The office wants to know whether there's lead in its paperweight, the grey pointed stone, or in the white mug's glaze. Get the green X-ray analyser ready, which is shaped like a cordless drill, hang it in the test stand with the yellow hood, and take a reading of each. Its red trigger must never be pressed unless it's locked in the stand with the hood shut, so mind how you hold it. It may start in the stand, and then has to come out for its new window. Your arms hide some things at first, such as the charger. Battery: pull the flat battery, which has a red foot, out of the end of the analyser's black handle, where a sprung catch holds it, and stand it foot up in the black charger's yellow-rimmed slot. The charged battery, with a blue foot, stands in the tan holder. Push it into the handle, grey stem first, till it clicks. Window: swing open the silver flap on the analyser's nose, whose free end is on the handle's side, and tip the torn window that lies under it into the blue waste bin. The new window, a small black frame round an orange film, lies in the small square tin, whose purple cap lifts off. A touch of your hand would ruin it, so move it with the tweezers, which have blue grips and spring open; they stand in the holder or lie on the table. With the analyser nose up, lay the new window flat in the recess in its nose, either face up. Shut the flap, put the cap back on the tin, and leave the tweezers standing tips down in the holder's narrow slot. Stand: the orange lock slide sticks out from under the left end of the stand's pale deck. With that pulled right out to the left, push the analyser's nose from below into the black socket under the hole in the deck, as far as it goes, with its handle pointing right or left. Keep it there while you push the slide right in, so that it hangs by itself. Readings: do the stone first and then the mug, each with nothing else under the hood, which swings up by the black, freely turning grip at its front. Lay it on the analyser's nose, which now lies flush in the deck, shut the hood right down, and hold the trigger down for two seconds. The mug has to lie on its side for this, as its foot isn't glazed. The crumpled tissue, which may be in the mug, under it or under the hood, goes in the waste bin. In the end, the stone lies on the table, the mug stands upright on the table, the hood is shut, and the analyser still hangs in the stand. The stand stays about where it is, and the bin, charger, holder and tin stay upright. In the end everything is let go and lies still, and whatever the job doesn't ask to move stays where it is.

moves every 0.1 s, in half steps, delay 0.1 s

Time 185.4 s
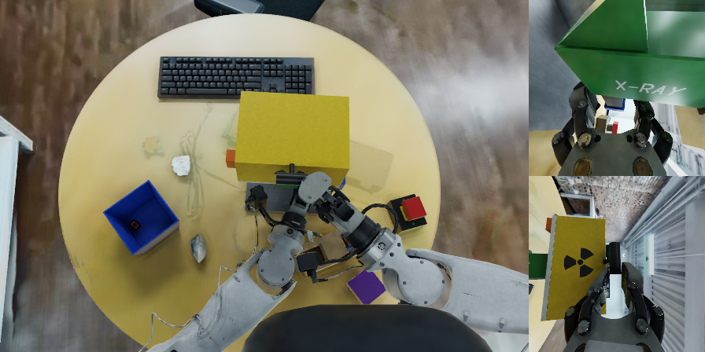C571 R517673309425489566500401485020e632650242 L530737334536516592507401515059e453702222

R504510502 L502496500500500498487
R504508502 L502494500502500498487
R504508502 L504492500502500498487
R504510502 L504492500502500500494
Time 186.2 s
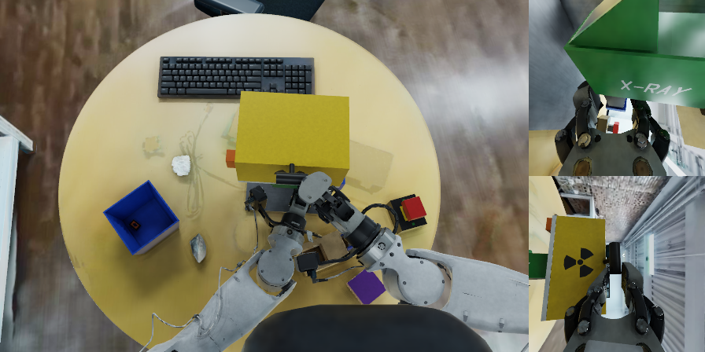C571 R517673309425489566500401485020e632650242 L530737334536517592507401515051e453702222

R504510502 L504492500
R504508502 L504492500
R504508502 L504492500
R504510502 L504492500
R504510502 L504494502
R504508502 L504494502
R504508502 L502494500
R504510502 L502494500
R504510502 L504494502
R504508502 L504494502
R504508502 L502494502
R504510502 L502494502
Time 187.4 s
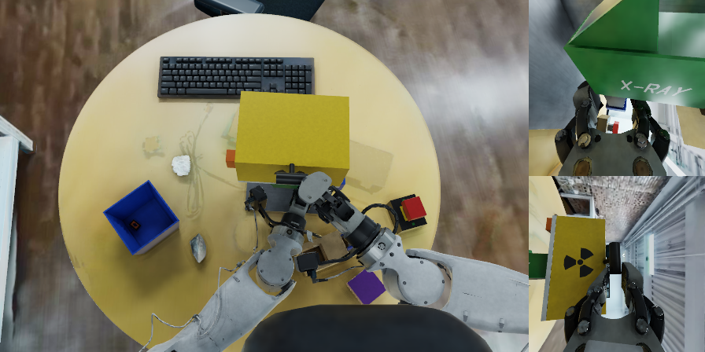C571 R517673309425489566500401485020e632650242 L530737334536517592507401515051e453702222

R504510502 L504494502
R504508502 L504494502
R504508502 L502494502
R504510502 L502494500
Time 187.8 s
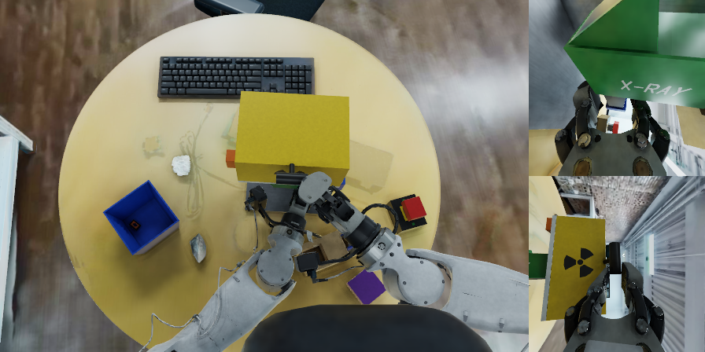C571 R517673309425489566500401485020e632650242 L530737334536517592506401515051e453702222

R504510502 L504494502
R504508502 L504494502
R504508502 L502494502
R504510502 L502494502
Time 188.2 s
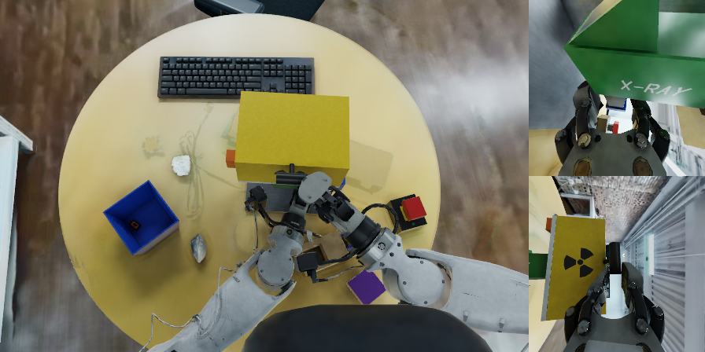C571 R517673309425489566500401485020e632650242 L530737334536517592506401515051e453702222

R504510502 L504494500
R504508502 L504494500
R504508502 L502494502
R504510502 L502494502
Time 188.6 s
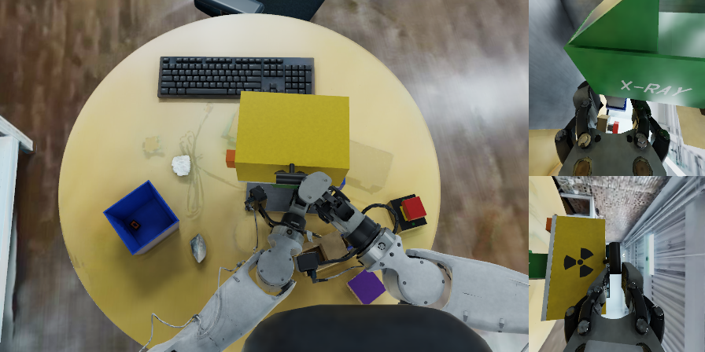C571 R517673309425489566500401485020e632650242 L530737334536517592506401515051e453702222

R504510502 L504494502
R504508502 L504494502
R504508502 L502494500
R504510502 L502494500
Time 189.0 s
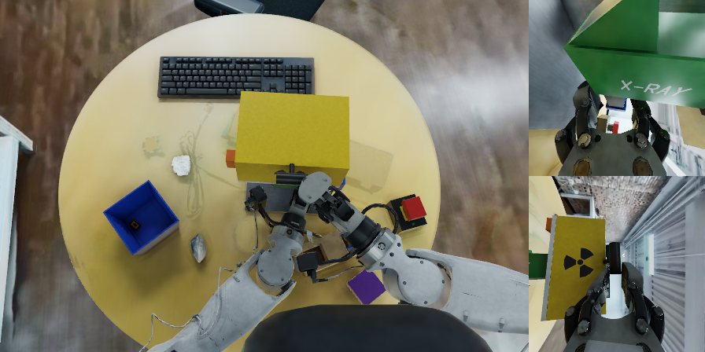C571 R517673309425489566500401485020e632650242 L530737334536517592506401515051e453702222

R504510502 L504494502
R504508502 L504494502
R504508502 L502494502502500500517
R504510502 L502494502502500500517
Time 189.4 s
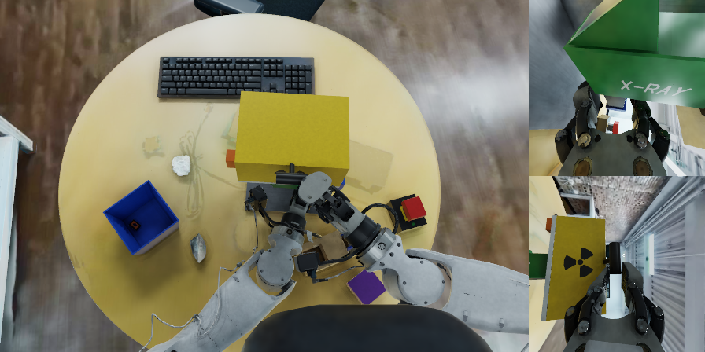C571 R517673309425489566500401485020e632650242 L530737334536516592506401515056e453702222

R504510502 L502496500502500500511
R504508502
R504508502
R504510502
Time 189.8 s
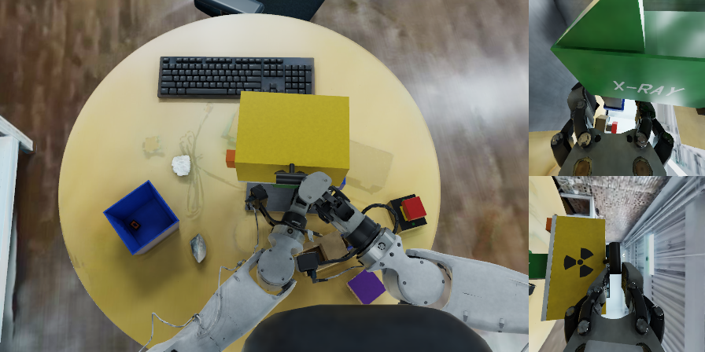C571 R517673309425489566500401485020e633649242 L530736334536515592506401514067e453702222

R504510502
R504508502
R504508502
R504510502
R504510502
R504508502
R504508502
R504510502
R504510502
R504508502
R504508502
R504510502
R504510502
R504508502
R505492508492500497490
R505474514486500499490
R508450525486500499490
R513428535486502501490
R516414549488504503490
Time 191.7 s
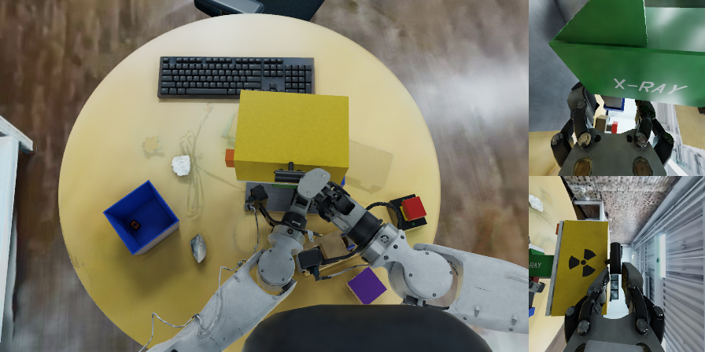C571 R516669311424502565498400501020e634646241 L530736334536515592506401514067e453702222

R516416553488506503490
R518420560488506503490 L498496476
R517424565488504505490 L496492452
R517430571488506505490 L485476433502508498500
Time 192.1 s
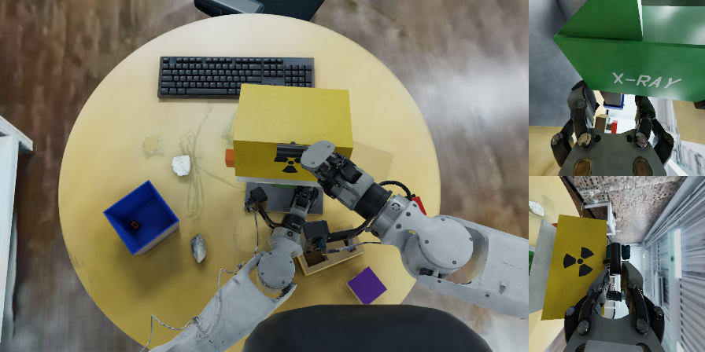C571 R517657319423510563499401515020e634640242 L530735330536515592507401514067e448702218

R518438574486506503490 L474460426506514498500
R516448573484506503490 L449430432514528501493
R516452575484506503490e482492527 L437404437520540502493
R516460577482506501490e478496530 L423386454522540502491e364458472
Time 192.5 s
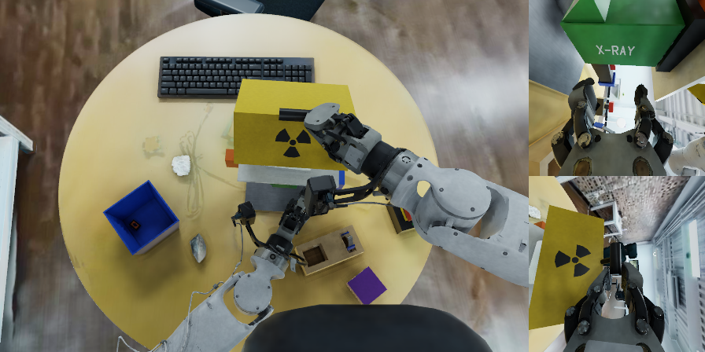C571 R518648331424518562500404529020e631636247 L522723315553508584509400504061e430700210

R516466579482504503490 L425380462520540502494e379446481
R516472579482504503490 L423376480520540504491
R516478579480506502490 L424374496522540506494
R516484579480506500490 L429384535528542504491
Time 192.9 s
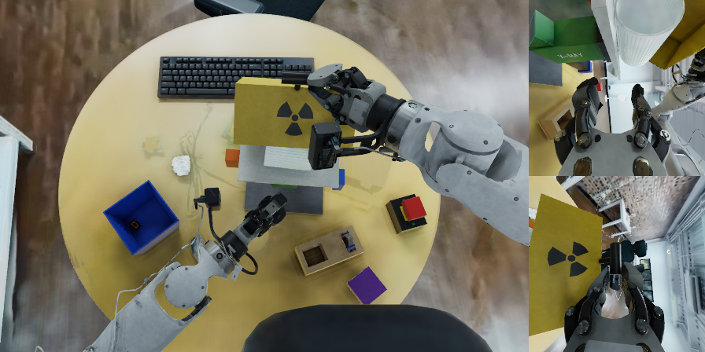C571 R519643345424527559502410543020e625634254 L507699309577500564509401489051e408689212

R516490579482504501490 L433400563530544504493
R516496579482504503490 L445438594528538502493
R516500577480504502490 L462460609526534500500
R514508577478504500490 L483482587516524499500
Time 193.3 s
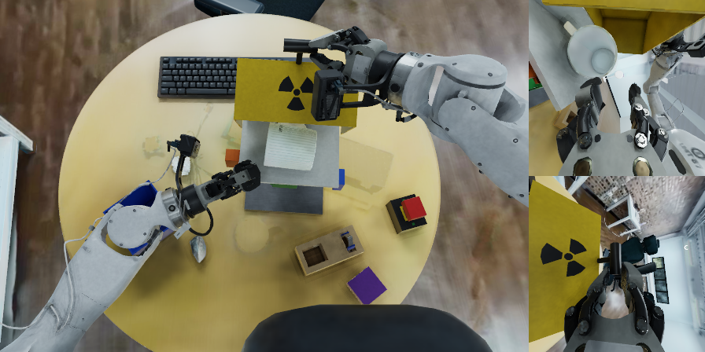C571 R520643359423535554502417556020e615631262 L498685323593490535502405468043e405682227

R514512577480504500490e437498541 L493488560510514499500e551500568
R510520575480506500490e431500541 L502496526504506498500e530504530
R506526573480506502490 L499494514
R504524554484504501490 L498496504
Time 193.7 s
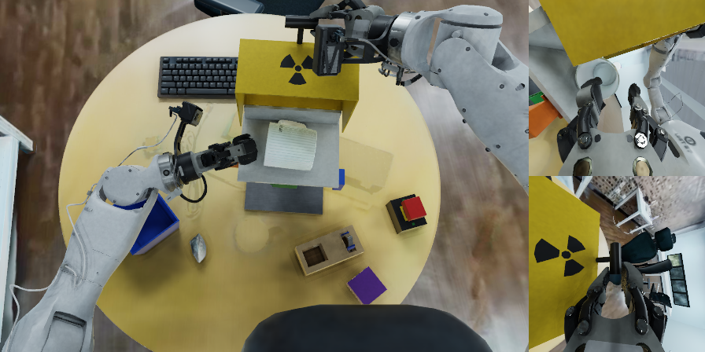C571 R521646373424542549503427568020e603630270 L497684330595488529499407464042e412682238

R501520538490502501490
R500512520
R499506508
hold
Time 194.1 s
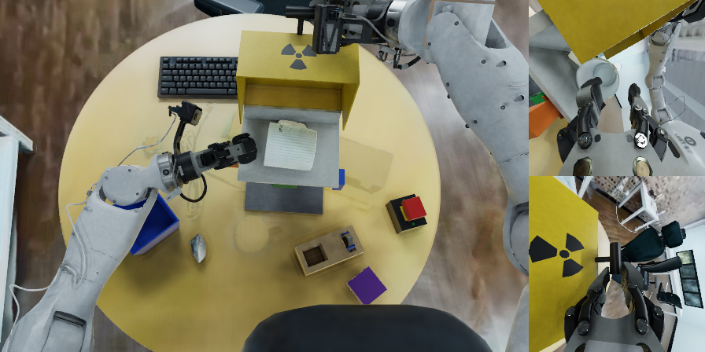C571 R521649378424544548504430571020e595629273 L497684330595488529499407464042e413682238

hold
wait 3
L516500501
L532498502
L538498501500502500500
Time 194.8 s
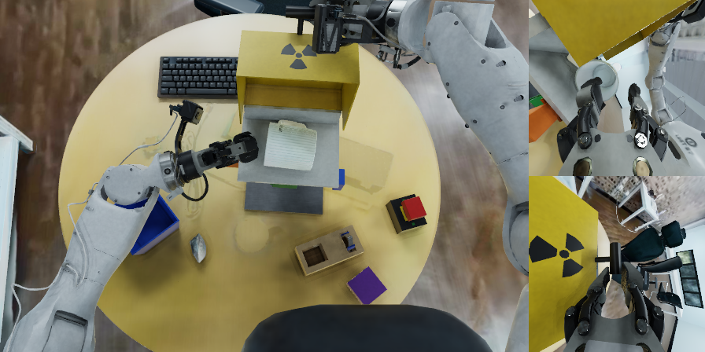C571 R521649378424544548504430571020e595629273 L500684331595487530499407464042e414682239

L534500499
L528500500498502500500
L522504502
L516502501
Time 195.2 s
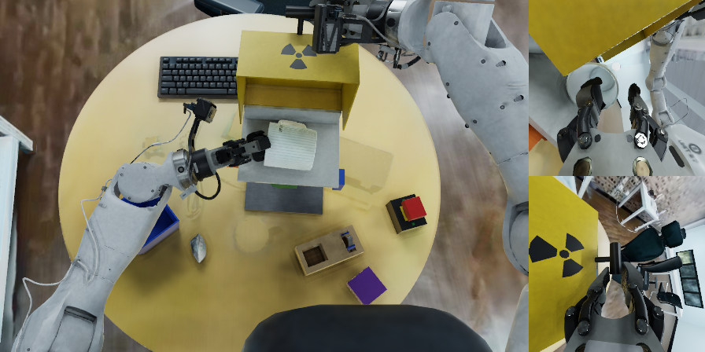C571 R521649378424544548504430571020e595629273 L505683331595487528498407464042e416683240

L514502501
L516502501
L518504499
L516504499
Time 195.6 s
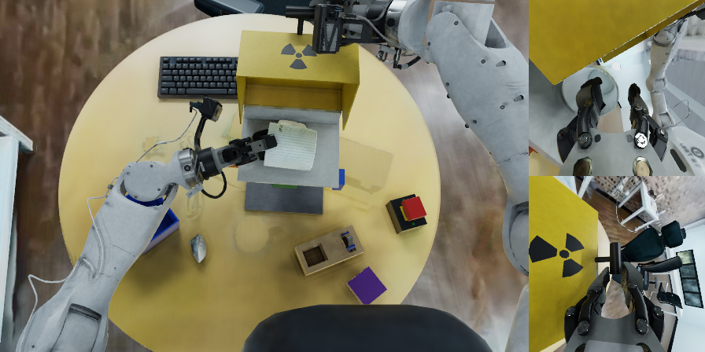C571 R521649378424544548504430571020e595629273 L508683332595487529498407464042e418683241

L510504499498502502460
L504502500500502502460
L500502500500500500472
L502502498500500500485
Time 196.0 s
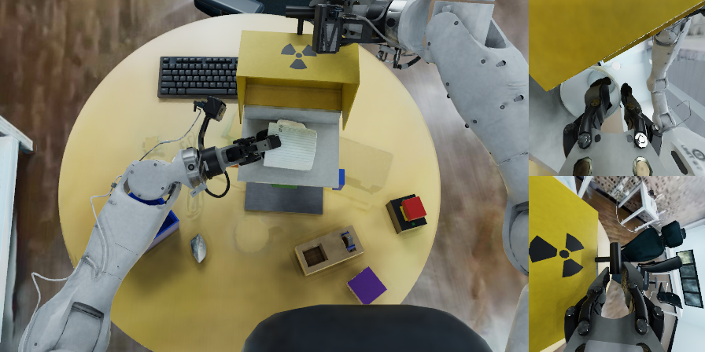C571 R521649378424544548504430571020e595629273 L509683332595488528498407464016e418683242

L502502498500500500485
L502502498500500500485
L502502498
L502502500
L502502498
L500502498
hold
L500480498
L500458498
L496450474503504508490
L492450451509508515490
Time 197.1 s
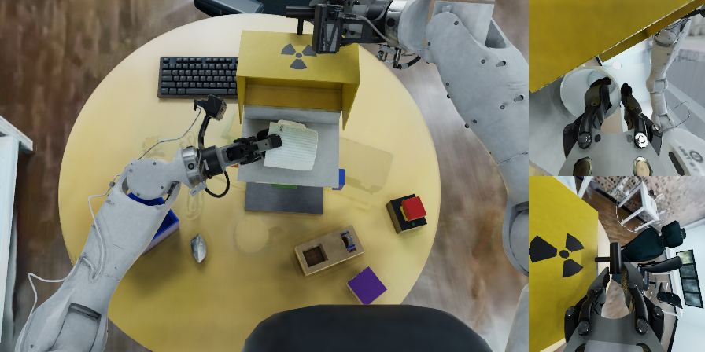C571 R521649378424544548504430571020e595629273 L509679330596491527501406465016e414681240

L487462409516514529490
Re500484498 L483472376517518539490
R499492482504500498490e533484486 L481486360519518546490
R501482462510502497490 L483502358518518550490e428450442
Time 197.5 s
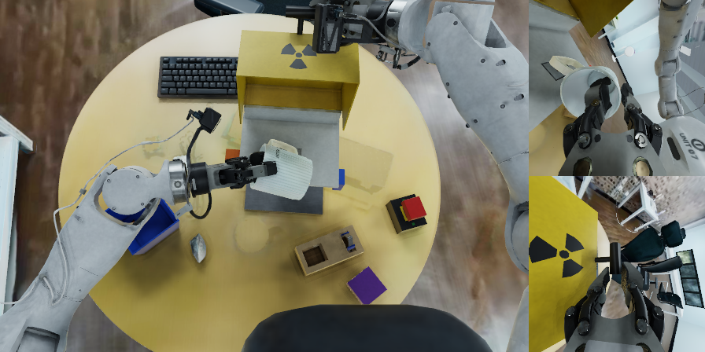C571 R521648377425544549505429570020e598628271 L505675308597516517522414455016e401673233

R501474440516500499490 L485536383516516551490e449458456
R501474430520498500490 L489562405516514551490
R500478426522498500490 L489592437514508553490
R500484426522500500490 L491606459516506553490
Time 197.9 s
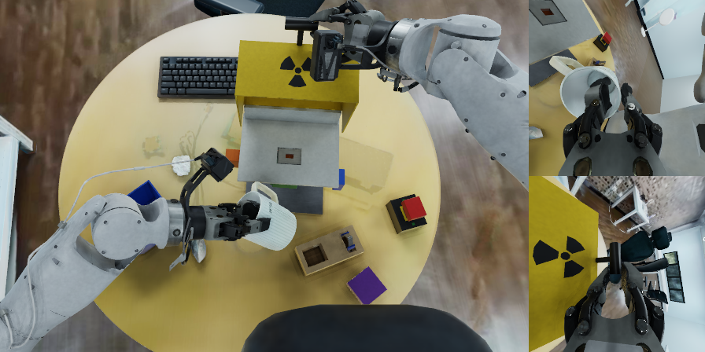C571 R520644365425537555504420559020e611629265 L502690289585551514549434443016e392666227

R500490426522500500490 L491614483518506552490
R500496426522498498490 L492616493518506552490
R502502426522498498490 L494616504518506552490
R502506428522500500490 L493614508518506552490e543534537
